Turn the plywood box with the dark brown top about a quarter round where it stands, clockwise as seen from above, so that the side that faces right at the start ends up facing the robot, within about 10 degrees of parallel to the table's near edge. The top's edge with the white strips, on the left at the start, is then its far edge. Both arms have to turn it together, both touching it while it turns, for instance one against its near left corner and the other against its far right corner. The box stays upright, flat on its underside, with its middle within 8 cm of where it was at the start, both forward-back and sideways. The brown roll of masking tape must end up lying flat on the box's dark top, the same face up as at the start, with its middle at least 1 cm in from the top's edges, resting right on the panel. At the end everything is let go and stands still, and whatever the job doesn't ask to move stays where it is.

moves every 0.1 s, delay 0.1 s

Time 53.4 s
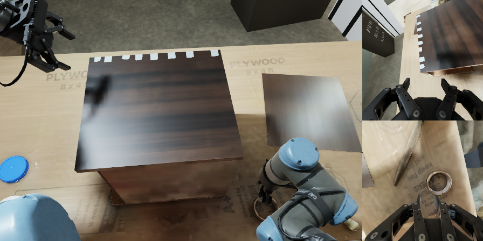C559 R569712307500600500474500403040 L429629377548584525498529404088

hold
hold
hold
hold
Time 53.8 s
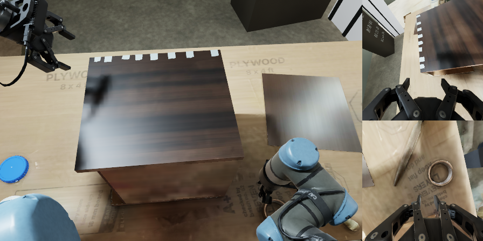C559 R569712307500600500474500403040 L429629377548584525498529404088

hold
R505502498
R511504495
R514505494
R514503494
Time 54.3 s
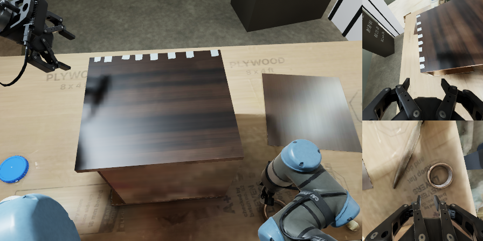C559 R572714305501600499474500403040 L429629377548584525498529404088

R513503495
R514503494
R509502496
R510502496
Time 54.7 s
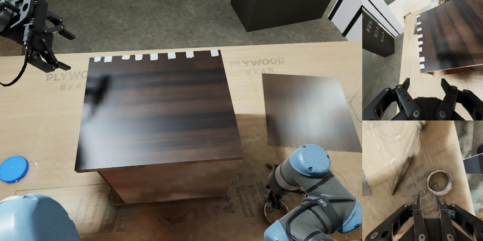C559 R577715303501600499474500403040 L429629377548584525498529404088

R511503496
R514504494
R513504494
R514504494
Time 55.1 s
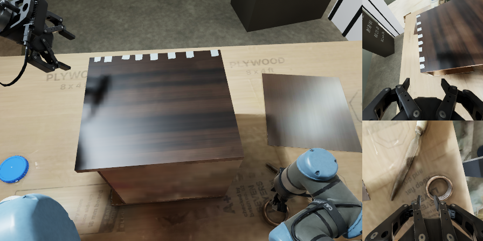C559 R581717302501600499474500403040 L429629377548584525498529404088

R514504495
R510502496
R504505499
R500509500
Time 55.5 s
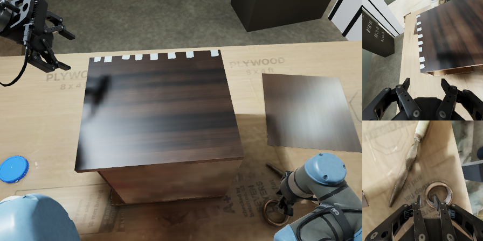C559 R585718300500600500474500403040 L429629377548584525498529404088

R499513500
R500512500
R500507500
R500505500
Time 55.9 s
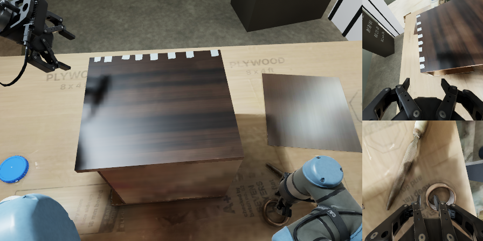C559 R585722300500600500474500403040 L429629377548584525498529404088

R500505500
R499504500500500500460
R500502500500500500460
R500500500500500500460
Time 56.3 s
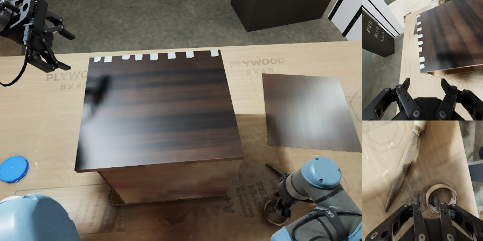C559 R585724300500600500474500403032 L429629377548584525498529404088

R500500500500500500476
R499500500500500500492
R499500500500500500493
R500500500500500500493
R500500500500500500493
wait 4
R500494500
R500488500
